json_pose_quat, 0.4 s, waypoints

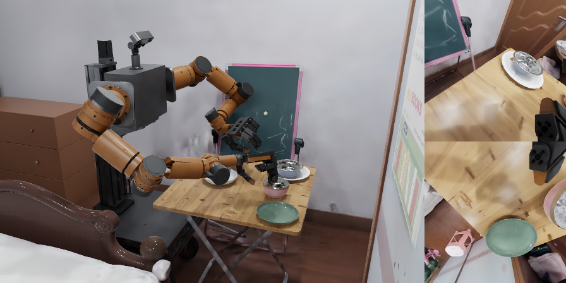R 613 -111 86, 19 -9 -98, -96 -23 -16, 71, tips -94 -70 152, -118 -142 154, -93 -161 152, -37 -91 43, -19 -109 35. L 503 162 136, 58 1 -81, 81 -14 58, 42, tips -96 77 146, -99 120 153, -74 136 149, -37 90 44, -18 109 36. Camera 938 -1678 862, -32 88 -34, 94 34 0
{"right": {"position": [0.613, -0.111, 0.086], "rotation": [0.023, -0.777, 0.621, -0.104], "gripper": 0.071, "thumb": [-0.094, -0.070, 0.152], "index": [-0.118, -0.142, 0.154], "middle": [-0.093, -0.161, 0.152], "ring": [-0.037, -0.091, 0.043], "little": [-0.019, -0.109, 0.035]}, "left": {"position": [0.503, 0.162, 0.136], "rotation": [0.197, 0.718, 0.626, 0.234], "gripper": 0.042, "thumb": [-0.096, 0.077, 0.146], "index": [-0.099, 0.120, 0.153], "middle": [-0.074, 0.136, 0.149], "ring": [-0.037, 0.090, 0.044], "little": [-0.018, 0.109, 0.036]}}

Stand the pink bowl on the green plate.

{"right": {"position": [0.623, -0.080, 0.121], "rotation": [0.038, -0.771, 0.629, -0.089], "gripper": 0.041, "thumb": [-0.095, -0.076, 0.147], "index": [-0.098, -0.117, 0.151], "middle": [-0.073, -0.134, 0.148]}, "left": {"gripper": 0.041, "ring": [-0.037, 0.091, 0.043]}}
